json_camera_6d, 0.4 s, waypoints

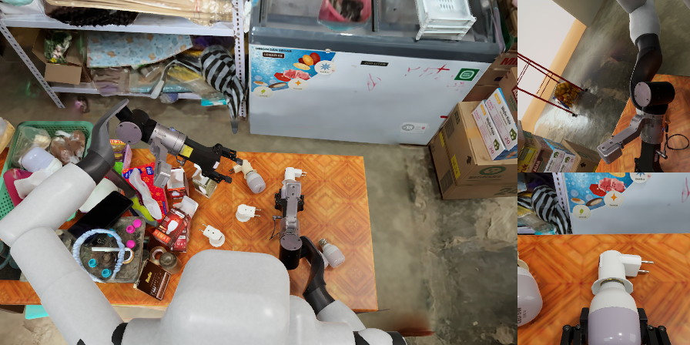R 97 69 1311, 6 -58 81, 100 6 -2, 50. L -68 -7 1029, 87 41 26, -49 73 47, 54. Camera 1240, 0 -43 -90
{"right": {"position": [0.097, 0.069, 1.311], "rotation": [0.040, -0.814, -0.580, 0.998, 0.065, -0.022], "gripper": 0.050}, "left": {"position": [-0.068, -0.007, 1.029], "rotation": [-0.009, 0.539, -0.842, -0.488, 0.733, 0.474], "gripper": 0.054}}

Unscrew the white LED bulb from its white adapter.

{"right": {"position": [0.096, 0.067, 1.298], "rotation": [0.040, -0.814, -0.580, 0.998, 0.065, -0.022], "gripper": 0.009}, "left": {"position": [-0.068, -0.007, 1.029], "rotation": [-0.009, 0.538, -0.843, -0.489, 0.733, 0.473], "gripper": 0.054}}
